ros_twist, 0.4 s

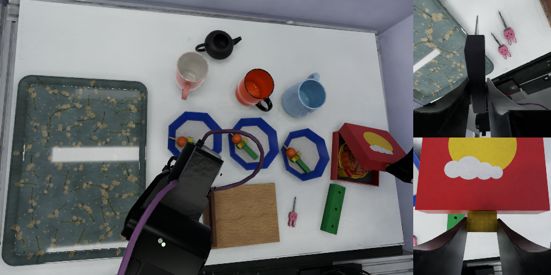R 306 -416 156, 37 -6 -93, -16 -99 0, 34. L 244 176 178, 14 -10 -98, -57 -82 1, 18. Camera 300 200 708, 15 -21 -97, -2 -98 21

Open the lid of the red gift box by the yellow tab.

right_twist: {linear: {x: 0.001, y: 0.000, z: 0.000}, angular: {x: 0.00, y: -0.01, z: -0.01}}
right_gripper: {position: 0.024}
left_twist: {linear: {x: 0.000, y: 0.000, z: 0.000}, angular: {x: 0.00, y: 0.00, z: 0.00}}
left_gripper: {position: 0.000}
